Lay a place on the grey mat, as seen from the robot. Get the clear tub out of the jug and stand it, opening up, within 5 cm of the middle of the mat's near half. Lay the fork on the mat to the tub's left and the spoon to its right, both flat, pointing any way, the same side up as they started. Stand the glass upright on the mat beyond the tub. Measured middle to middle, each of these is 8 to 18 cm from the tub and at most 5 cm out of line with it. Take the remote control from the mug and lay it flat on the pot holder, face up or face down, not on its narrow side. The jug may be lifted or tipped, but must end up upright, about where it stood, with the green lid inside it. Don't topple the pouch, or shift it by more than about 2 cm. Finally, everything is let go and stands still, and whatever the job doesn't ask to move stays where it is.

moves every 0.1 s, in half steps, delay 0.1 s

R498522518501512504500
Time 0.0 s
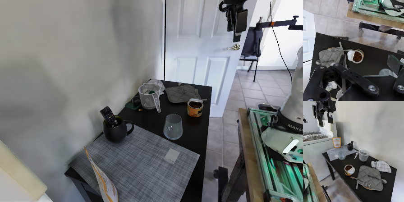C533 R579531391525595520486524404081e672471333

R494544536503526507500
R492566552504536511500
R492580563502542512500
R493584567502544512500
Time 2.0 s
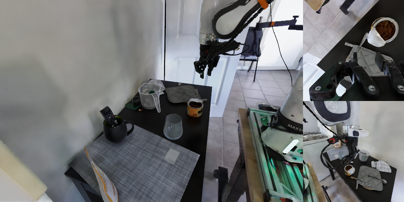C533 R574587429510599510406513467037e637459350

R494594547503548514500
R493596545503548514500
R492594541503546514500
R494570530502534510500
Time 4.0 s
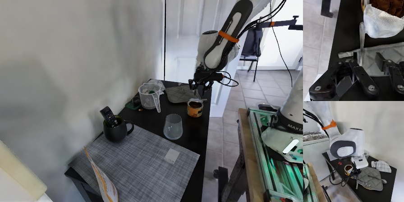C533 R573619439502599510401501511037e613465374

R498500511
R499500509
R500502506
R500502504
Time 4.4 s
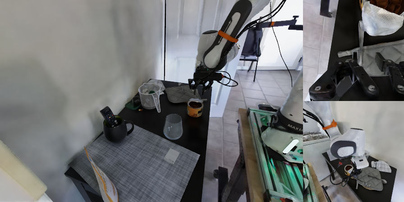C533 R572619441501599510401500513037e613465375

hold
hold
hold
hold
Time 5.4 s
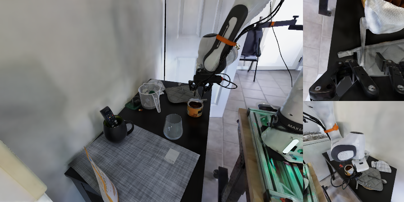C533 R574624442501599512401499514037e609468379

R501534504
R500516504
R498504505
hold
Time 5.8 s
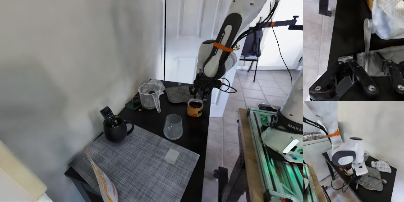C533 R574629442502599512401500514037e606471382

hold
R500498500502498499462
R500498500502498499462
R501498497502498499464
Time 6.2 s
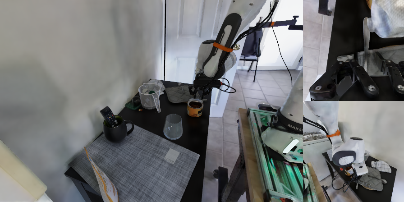C533 R574629443502599512401500513027e605471383

R499500498500500500473
R499500496500502500481
R499500496500502500490
R498500494500502500493
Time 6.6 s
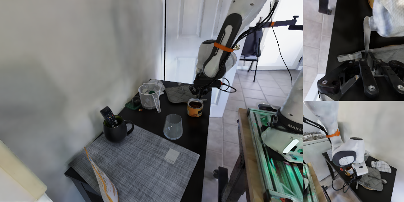C533 R574629443502599512401500513007e605471383

R499500496500500500493
R500500496500500500493
hold
hold
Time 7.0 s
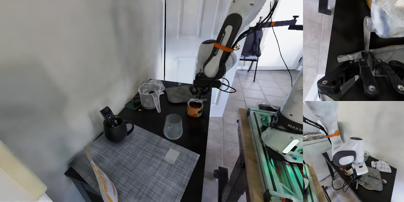C533 R574629443502599513401500513007e606470382

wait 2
R510484505
R522468513
R534444523
R545422530
R549414529
R548412525
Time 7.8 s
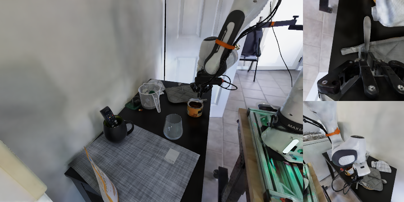C533 R577624447502599514401500514007e609469381

R537434512
R523456500
R514474493
R509486490
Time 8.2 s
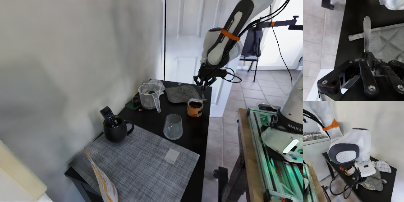C533 R581616450502599514401500514007e615465376

R508488493
R507488495
R505488496
R504488499
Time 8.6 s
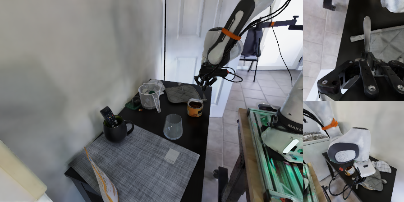C533 R582616449502599513401501513007e616465375

R499492498
R497498497
R497502497
R499504496
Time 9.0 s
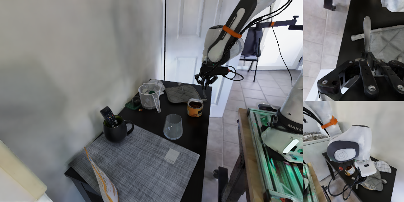C533 R583614449502599513401500512007e617464374

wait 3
R500502504
R500502504
R500502504
R500502504
R500502504
R499502503
R499502503
R499502503
R499502503
R499502503
R493476494500494500493
R488450485500490500493
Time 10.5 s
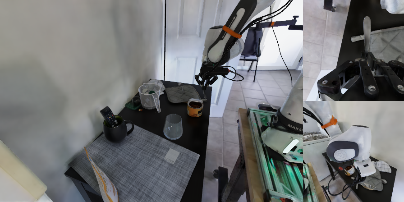C533 R583614448502599512401500512006e618464373

R470424454498482501493
R453406421497478499493
R446412401497476499493
R448426391497478499493
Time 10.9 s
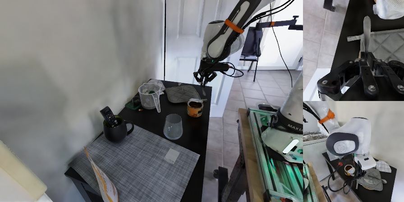C533 R576606443500599512400500503006e622461367

R459442391497480499493
R465456396499482496493
R464464398499484496493
R462468399499486496493
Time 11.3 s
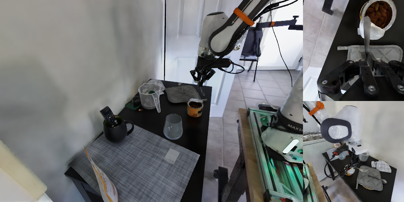C533 R568599430499599510400500491006e628459357

R460472400499486498493
R461474401497486499493
R461478401497486499493
R460480400497486499493
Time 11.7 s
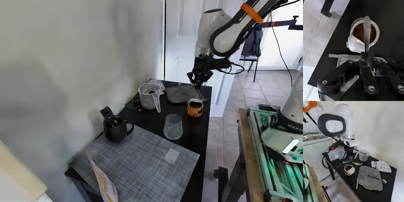C533 R562597419499599510402501483006e631459352

R460482400497488499493
R460484400497488497493
R461486401497488497493
R459486402499486496493
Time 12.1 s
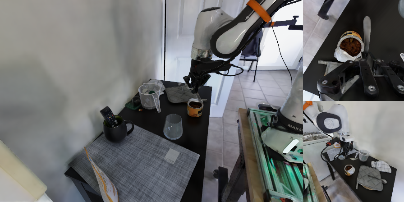C533 R554595405499600509404501474006e633459348

R460488404499486498493
R460490404499488498493
R459492407497488499493
R459492407497488497493
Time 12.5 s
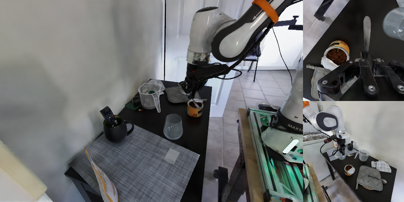C533 R546595390498600508407501464006e633459347

R457494409499488496493
R453496409499488496493
R449500410499488496493
R448504408496486495493
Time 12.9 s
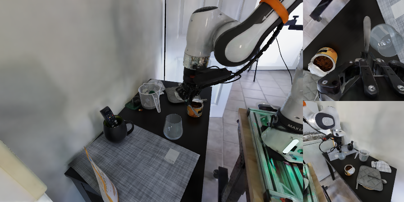C533 R541594379497600507410501456006e633459346

R447508409496486495493
R445512410495488493493
R445514410495488493493
R444516408495488493493
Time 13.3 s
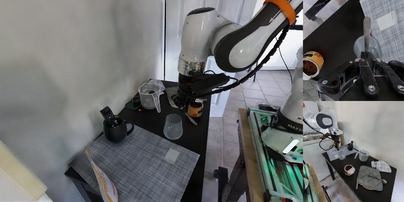C533 R534595367496600506415500448006e629459346

R444518408495488493493
R444520408498488494493
R444522408498488494493
R445524410498486494493
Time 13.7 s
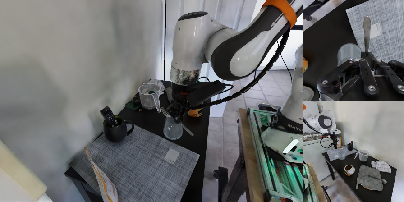C533 R525597352497600504420500440006e620460347

R444526412498486494493
R441528417500486496493
R442530419500484496493
R440534420503484497493
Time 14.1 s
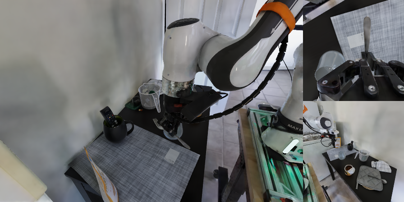C533 R519600341498600502425500434006e613461348

R439538418503484497493
R439540418501486497493
R441546417501486497493
R440550420501486497493
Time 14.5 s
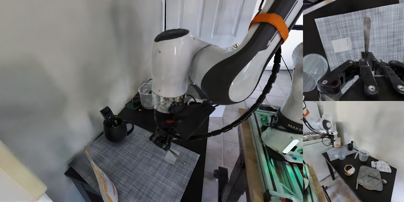C533 R512604329499600501432500427006e603464348

R440552420501484497493
R441560422501484497493
R441566424502484499493
R445570429502486499493
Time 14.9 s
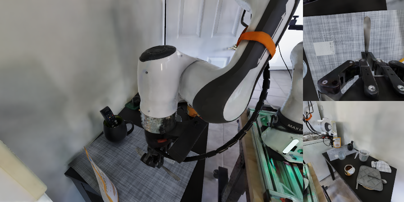C533 R506610318500600500439500421006e592470348

R456554450502490499493
R463556463503492501493
R465554475503492503493
R468554478503492503493
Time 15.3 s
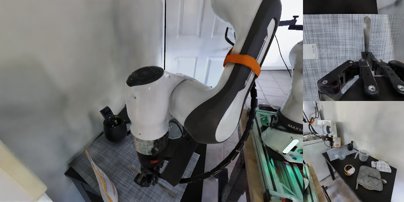C533 R501618310501600498444499417006e582476348

R473552478503494503493
R476546481505494502493
R477540485505496502493
R480532486505496502493
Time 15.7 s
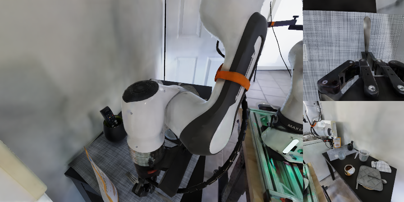C533 R500624307502600498447499415006e577480347

R481524490503498503493
R485522493504498505493
R486524497506500504493
R489526498506500504493
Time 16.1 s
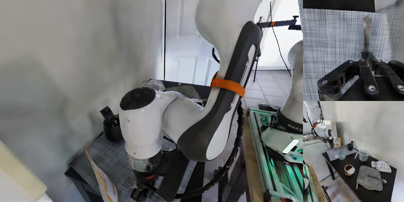C533 R498627306502600498448499415007e575483347

R489524498506500504493
R488520496506500504493
R489514498506502504493
R489510498506502504493
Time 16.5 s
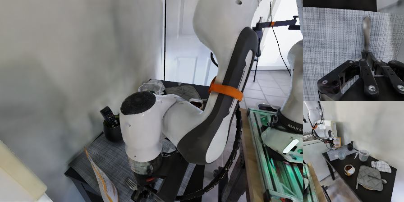C533 R498629306502600498449499414007e573484346

R489508498504502505493
R489508498504502505493
R492508496
R495506498
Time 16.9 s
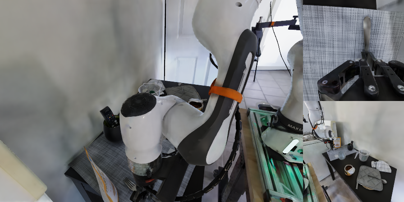C533 R497630305500600499448500414007e573485346

R497504499
hold
hold
hold
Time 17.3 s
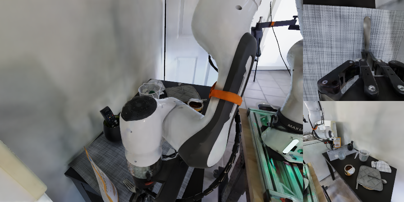C533 R497631305500600500448500415007e572485345

hold
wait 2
R502498499499498498517
R502498499499498498517
R502498499499498498517
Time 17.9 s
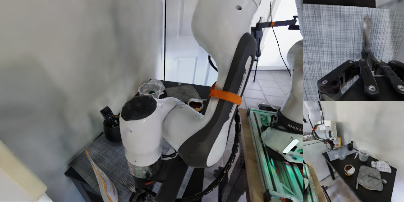C533 R497631305500600500448500415010e572485345

R502498499499498498509
hold
hold
hold
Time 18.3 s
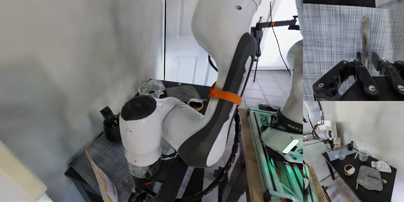C533 R497631305500600500448500414024e572485345

hold
hold
R503500503
hold
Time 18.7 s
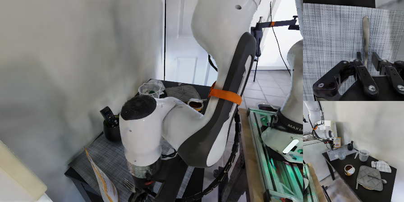C533 R497630305500600500449500414024e572485345

hold
R503472503
R504444505
R518416536
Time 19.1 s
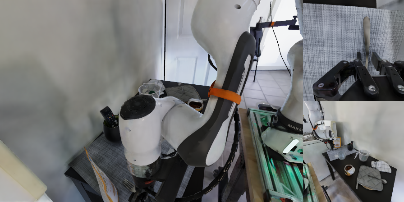C533 R497630305501600500449500414024e573484346

R532394569
R547400591503500501540
R559414602503500501540
R566430597503500501540
